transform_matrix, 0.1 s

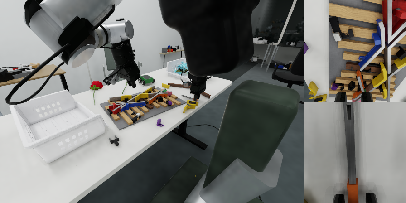R 86 -283 20, -2 0 -100, 3 -100 0, 27. L 240 117 190, 0 -25 -97, 100 0 0, 19. Camera -295 509 447, 62 -62 -48, -70 -71 0
right matrix: 0.999 0.031 -0.017 0.086 0.031 -1.000 -0.003 -0.283 -0.018 0.003 -1.000 0.020; gripper: 0.027
left matrix: -0.004 1.000 0.003 0.240 0.969 0.005 -0.246 0.117 -0.246 0.002 -0.969 0.190; gripper: 0.019

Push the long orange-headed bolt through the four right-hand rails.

right matrix: 0.999 0.034 -0.019 0.085 0.034 -0.999 0.000 -0.281 -0.019 0.000 -1.000 0.015; gripper: 0.028
left matrix: -0.006 1.000 0.002 0.240 0.969 0.006 -0.247 0.117 -0.247 0.000 -0.969 0.190; gripper: 0.020
